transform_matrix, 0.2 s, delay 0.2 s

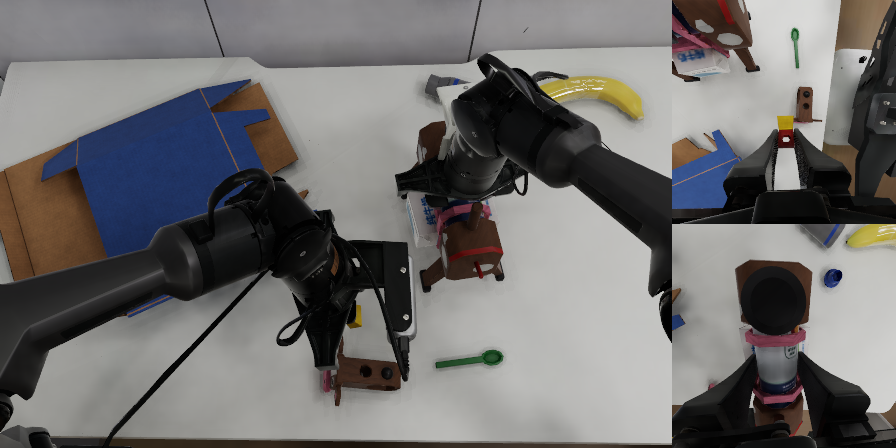R 332 -129 146, 11 2 -99, 17 -99 0, 49. L 187 12 160, -2 -17 -98, -100 -4 3, 20. Camera -11 -21 851, 40 5 -92, 1 -100 -5
right matrix: 0.980 0.166 0.114 0.332 0.164 -0.986 0.019 -0.129 0.116 0.000 -0.993 0.146; gripper: 0.049
left matrix: 0.045 -0.999 -0.019 0.187 -0.984 -0.041 -0.173 0.012 0.172 0.026 -0.985 0.160; gripper: 0.020

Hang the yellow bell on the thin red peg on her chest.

right matrix: 0.980 0.164 0.115 0.332 0.163 -0.986 0.019 -0.129 0.116 0.000 -0.993 0.146; gripper: 0.005
left matrix: -0.302 -0.951 0.063 0.192 -0.933 0.282 -0.223 -0.012 0.195 -0.126 -0.973 0.173; gripper: 0.014
